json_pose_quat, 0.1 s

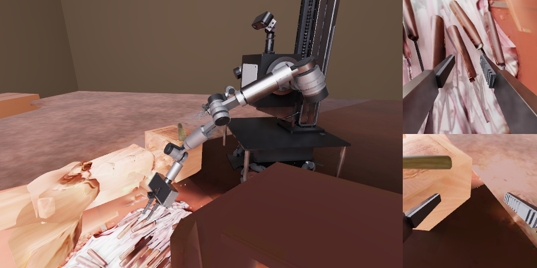R 317 -399 294, 79 0 -62, 0 -100 0, 92. L 602 270 44, 56 24 -79, 49 -87 9, 36. Camera 436 1045 702, -10 -93 -34, -99 10 0
{"right": {"position": [0.317, -0.399, 0.294], "rotation": [0.001, -0.899, 0.002, -0.438], "gripper": 0.092}, "left": {"position": [0.602, 0.270, 0.044], "rotation": [0.040, -0.911, -0.255, -0.321], "gripper": 0.036}}

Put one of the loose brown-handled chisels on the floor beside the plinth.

{"left": {"position": [0.602, 0.269, 0.041], "rotation": [0.039, -0.911, -0.254, -0.321], "gripper": 0.034}}
